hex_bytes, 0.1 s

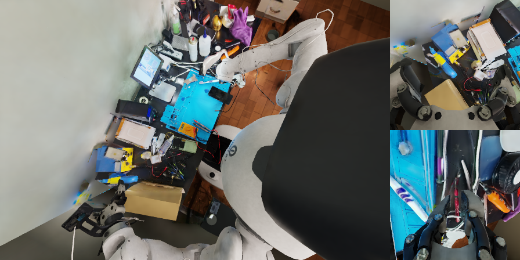R 139 861 495, -11 86 49, 18 -47 87, 17. L -335 545 -184, -60 58 54, 67 1 74, 120. Camera 895, 0 99 11, 100 0 0

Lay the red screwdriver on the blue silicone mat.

7F48028167FF8027F8DE5800800800800800800000
